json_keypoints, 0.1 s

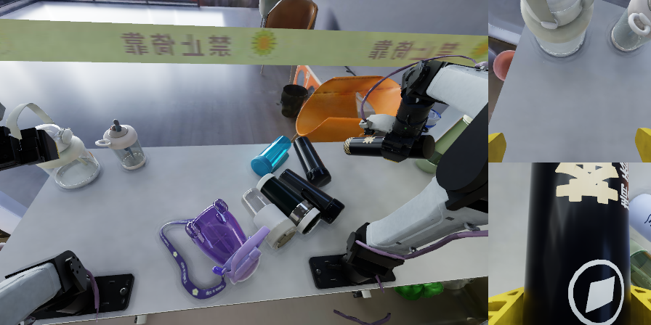R 270 -506 154, 10 -42 -90, 70 -62 36, 64. L 184 378 236, 46 17 -87, 35 -94 0, 93. Camera -95 -5 542, 64 -10 -76, -10 -99 5
{"right": {"points": [258.3, -456.1, 262.7, 240.7, -480.5, 139.2, 299.2, -532.0, 169.3]}, "left": {"points": [129.5, 357.7, 341.0, 204.2, 324.7, 236.4, 164.8, 431.0, 236.2]}}

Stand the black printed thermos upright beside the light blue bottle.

{"right": {"points": [275.6, -468.0, 280.3, 262.2, -528.5, 175.4, 296.1, -548.2, 190.9]}, "left": {"points": [129.4, 357.7, 340.9, 204.0, 324.6, 236.3, 164.7, 431.2, 236.2]}}
